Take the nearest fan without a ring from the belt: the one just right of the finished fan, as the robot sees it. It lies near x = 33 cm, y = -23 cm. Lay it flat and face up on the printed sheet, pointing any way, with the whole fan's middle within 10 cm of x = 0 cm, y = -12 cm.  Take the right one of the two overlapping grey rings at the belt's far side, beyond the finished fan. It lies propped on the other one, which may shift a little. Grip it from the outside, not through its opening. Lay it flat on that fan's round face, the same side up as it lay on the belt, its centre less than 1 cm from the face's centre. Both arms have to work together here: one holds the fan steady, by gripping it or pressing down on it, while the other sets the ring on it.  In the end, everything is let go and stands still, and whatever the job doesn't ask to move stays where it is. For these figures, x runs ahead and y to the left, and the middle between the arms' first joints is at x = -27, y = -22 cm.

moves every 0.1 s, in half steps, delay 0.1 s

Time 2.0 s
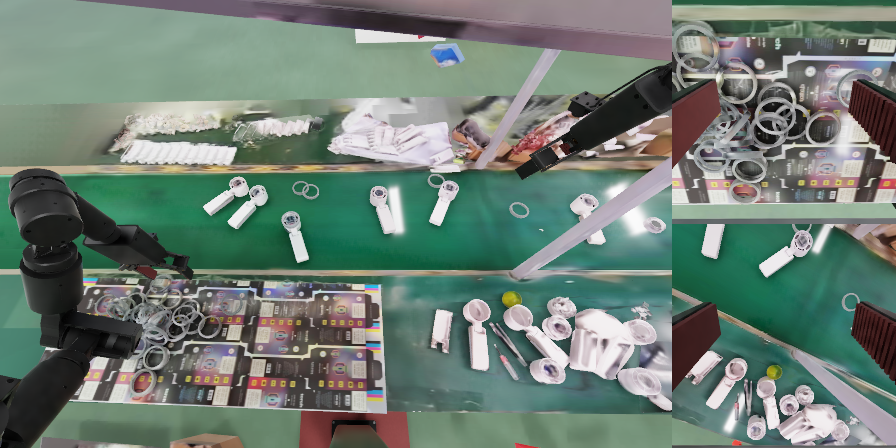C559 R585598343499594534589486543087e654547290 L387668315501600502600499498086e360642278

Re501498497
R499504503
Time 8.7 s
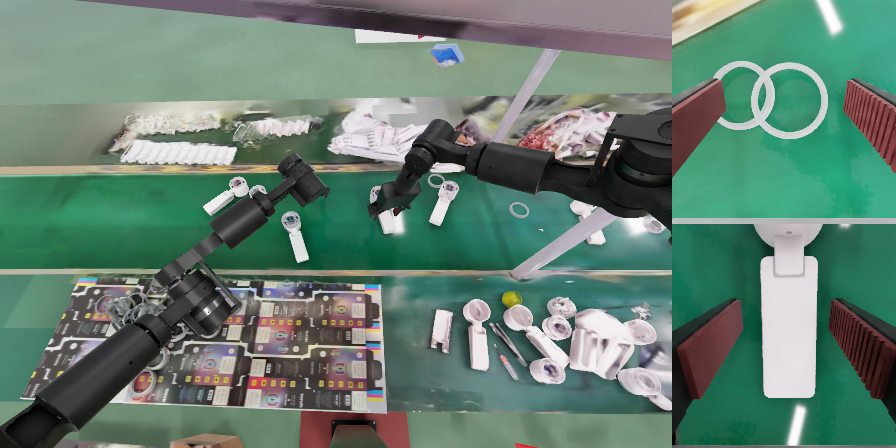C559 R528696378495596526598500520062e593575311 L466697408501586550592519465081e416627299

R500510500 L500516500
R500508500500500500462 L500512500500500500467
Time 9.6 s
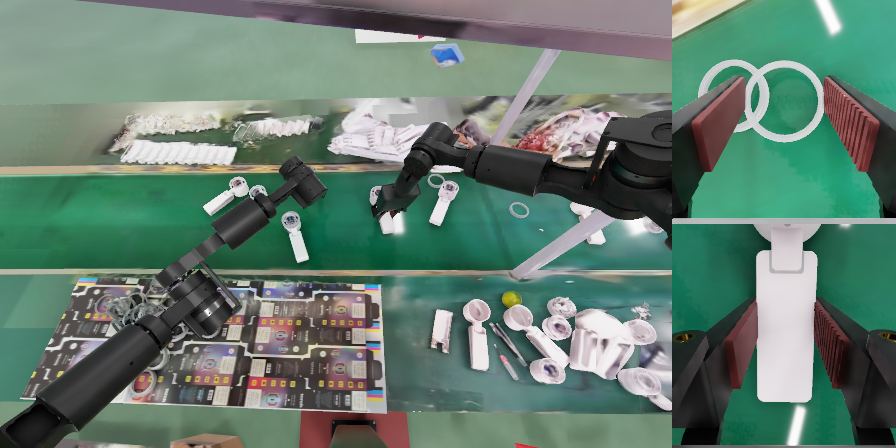C559 R528697378495596526598500520036e593575311 L467698408501586550592519465055e417627299

R500446500 L500436500
R498426501 L501406502
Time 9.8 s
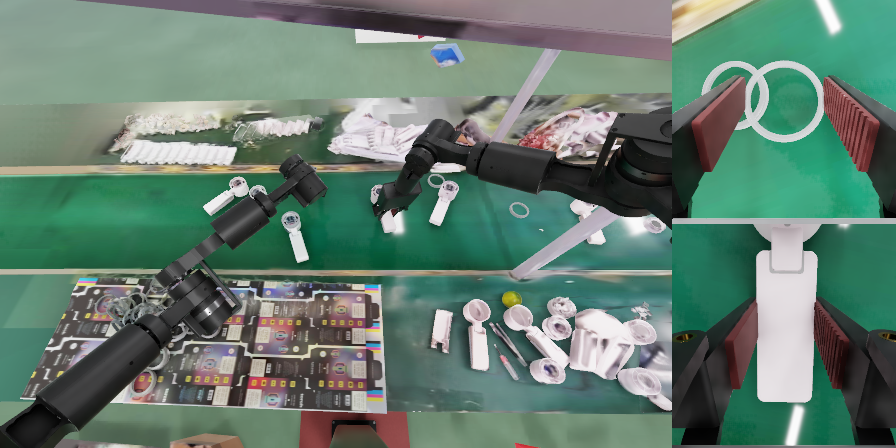C559 R529692378495596526598499521036e594572311 L467693407501587550591519464055e416625300

R499418503 L502394504
R499416503 L502394504499500498504
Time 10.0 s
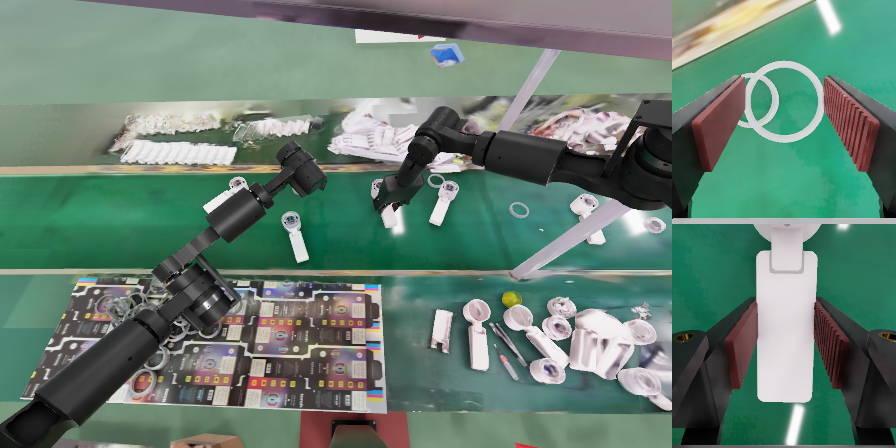C559 R529684378495596527598500520036e595568311 L467682407501586550591519464055e416622302

R498416501 L499394503500500500490e497450528
R498418501 L499392503
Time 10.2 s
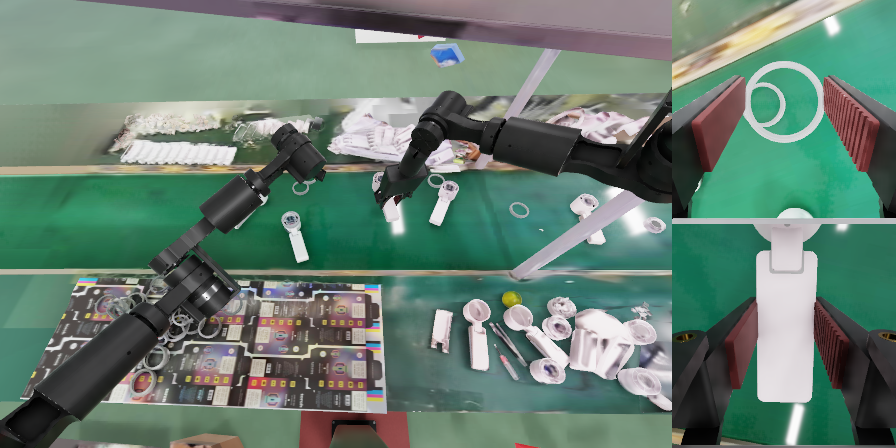C559 R529675378495596527598499520036e596563310 L467671407502587550592519464055e416617304

R498452501 L501436502502500499504
R499484503 L502480504
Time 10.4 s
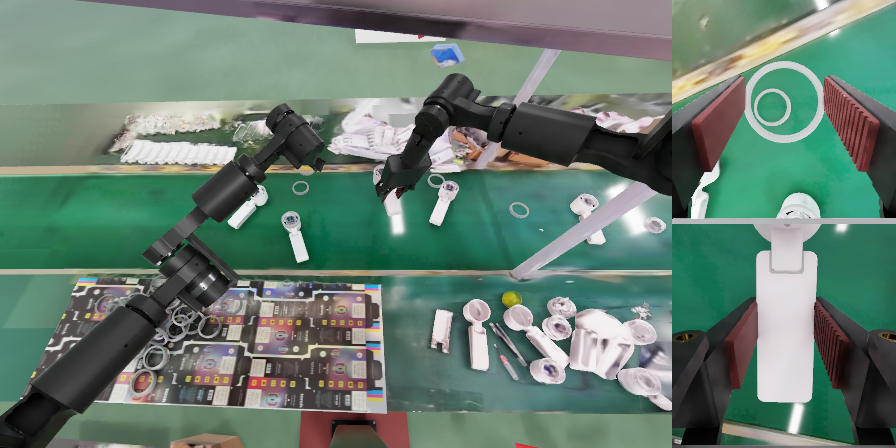C559 R528669378495596527598500520036e596561309 L468662408502586551591519464055e416614306

hold
L498500501500500500490
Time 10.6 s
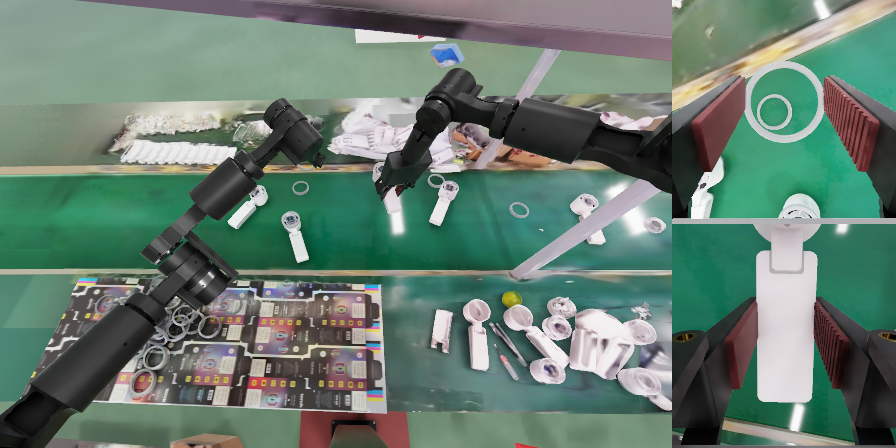C559 R528668378495596527598500520036e597560309 L467662408502586551591519464055e416613306

hold
L500500500500500500504
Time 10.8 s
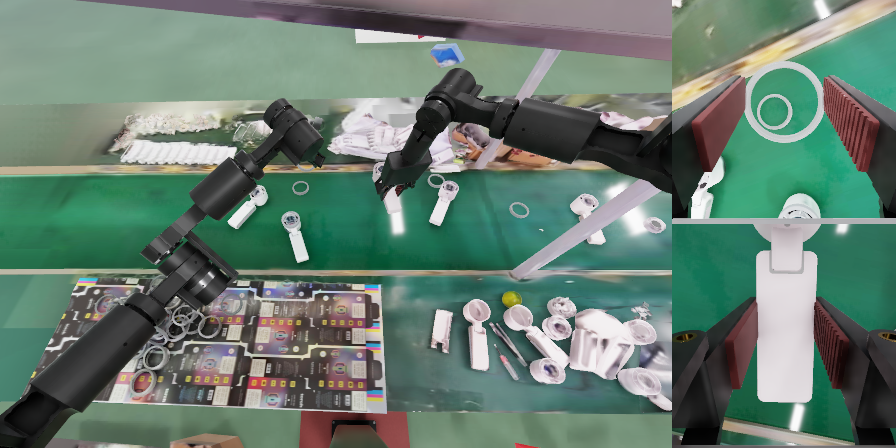C559 R528668378495596527598500520036e597560309 L467662408502586551591519464055e416613306

R489504490500496500490e498500501
R461516462502488499490e488500499 L500498500500500500490
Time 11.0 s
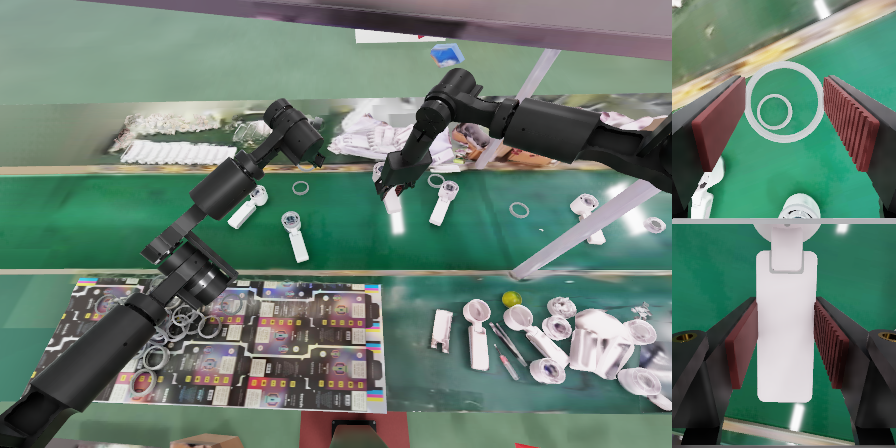C559 R528669378495596527598500521036e596560309 L467662408502586551591519464055e416613306

R429530424503478497490e474498496
R402544382505464496490e460498494 L500500500500500500504
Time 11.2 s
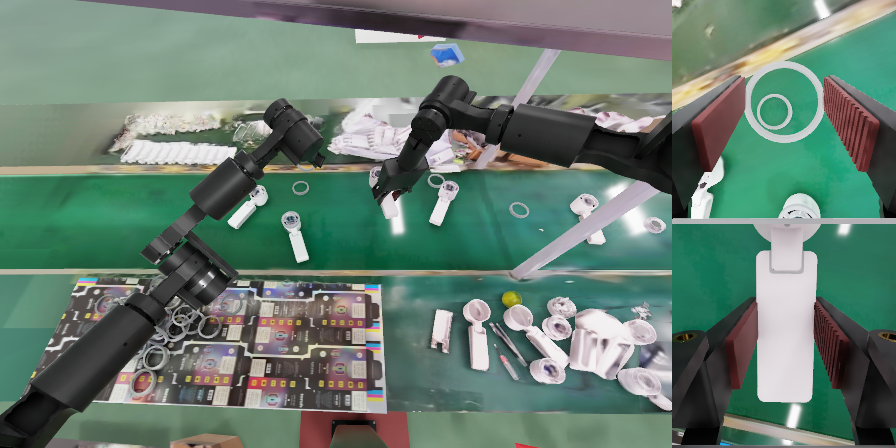C559 R522672371494596527596498528036e594560309 L467662408502586551591519464055e416613306

R388550346505456498490e452496491
R392556316503452497490e446498487 L500500500500500500490
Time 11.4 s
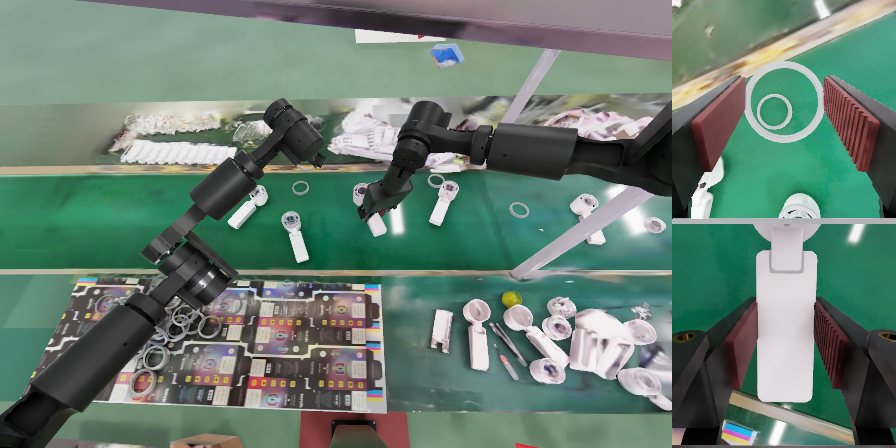C559 R509677355490596528591497542036e589560308 L467662408502586551591519464055e416613306

R406560294501448497490e443498484
R427558281498446501490e446498482 L500500500500500500504
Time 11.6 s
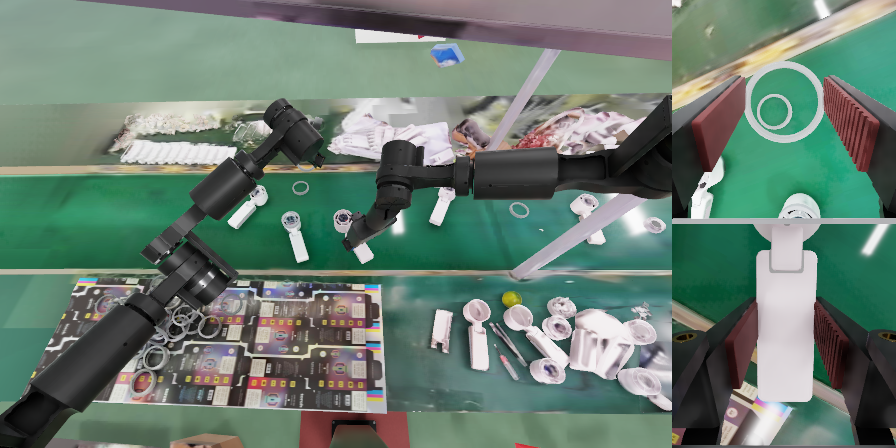C559 R499684334486596526582497557036e584560306 L467662408502586551591519464055e416613306

R454550288496450502490e453496484
R479542310494458501490e458498484
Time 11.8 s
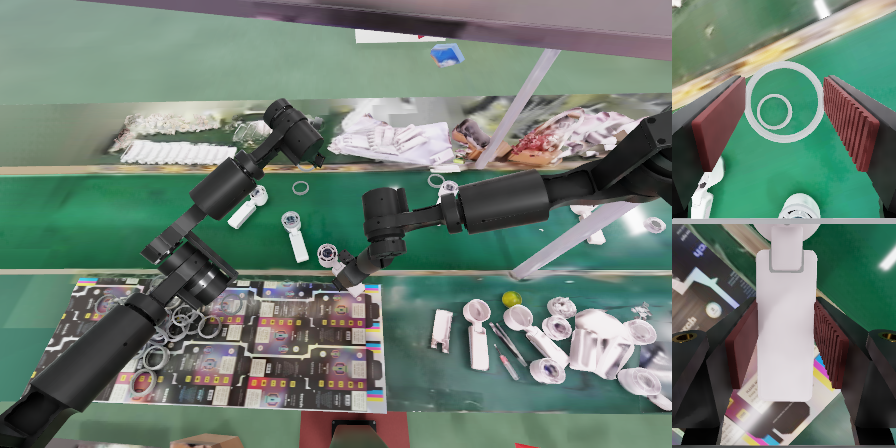C559 R494689311481596522570498571036e579559305 L467662408502586551591519464055e416613306

R496532353493468499490e468500486 L500500500500500500490
R502518411497480499490e479500492
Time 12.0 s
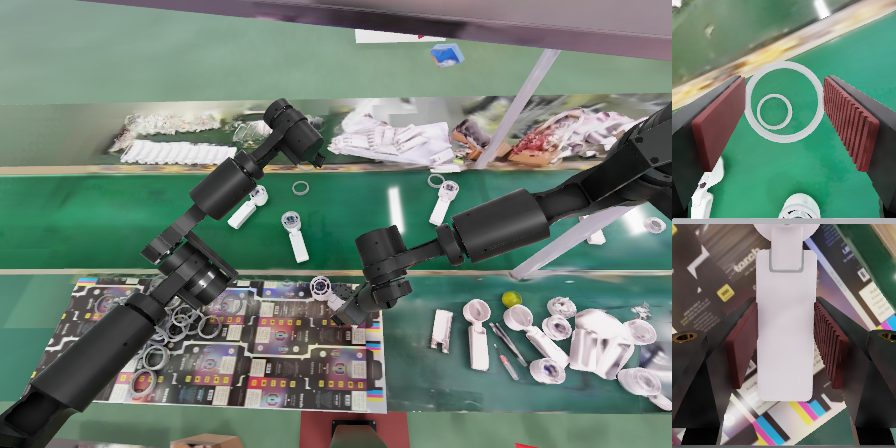C559 R493693295478596516561500579036e575559303 L467662408502586551591519464055e416613306

R502506466500492500490e492500497 L500500500500500500504
R499500494
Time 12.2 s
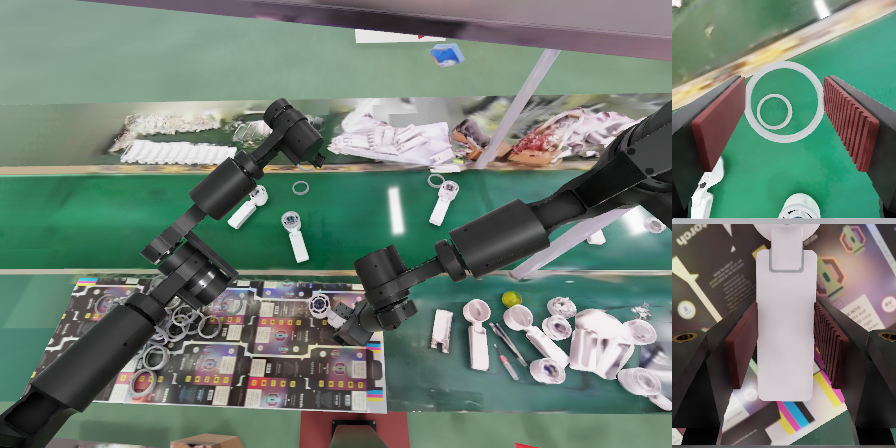C559 R494693290478596516558500582036e574559303 L467662408502586551591519464055e416613306

hold
L500500500500500500490
